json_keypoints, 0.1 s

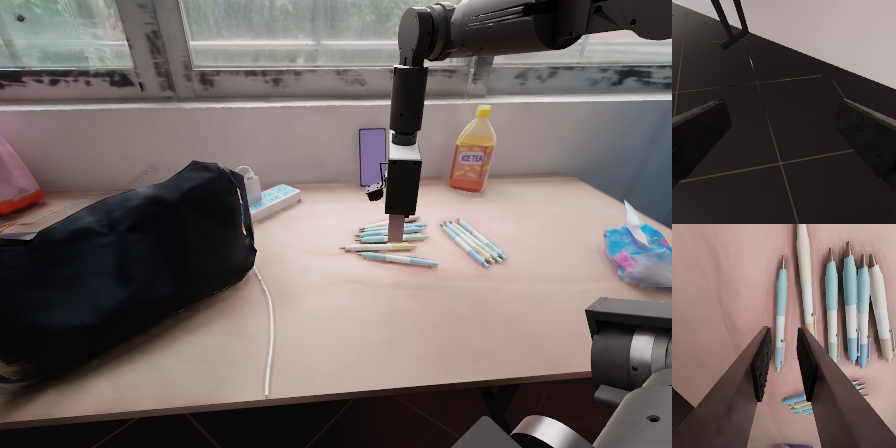R 461 -400 63, -1 0 -100, 72 -69 -1, 20. L 566 403 -370, 74 1 -67, 1 -100 0, 86. Base. Head -35 32. Camera 129 -43 370, 70 -48 -52, -57 -82 0
{"right": {"points": [462.1, -399.8, 182.8, 446.0, -386.5, 62.9, 475.0, -414.1, 62.6]}, "left": {"points": [477.2, 402.4, -288.9, 566.5, 350.3, -369.7, 565.3, 456.3, -369.9]}, "base": [0.0, 0.0, 0.000], "head": [-0.608, 0.558]}

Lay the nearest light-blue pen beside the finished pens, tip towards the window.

{"right": {"points": [460.1, -399.5, 176.6, 444.3, -386.1, 56.7, 472.7, -413.9, 56.4]}, "left": {"points": [477.3, 402.4, -288.9, 566.6, 350.3, -369.6, 565.3, 456.3, -369.9]}, "head": [-0.606, 0.558]}
